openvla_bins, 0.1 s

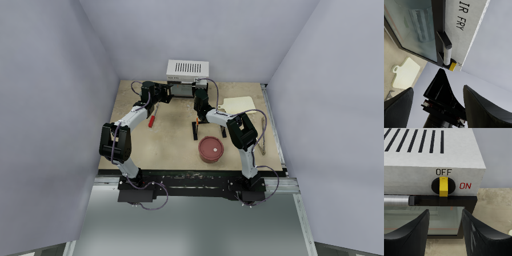R 49 -258 1009, 6 -88 47, 100 4 -5, 38. L -120 -220 960, 38 -56 74, 4 -79 -61, 60. Camera 979, 2 -47 -88

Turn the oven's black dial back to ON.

128 128 128 128 128 128 109 128 128 128 128 128 128 174
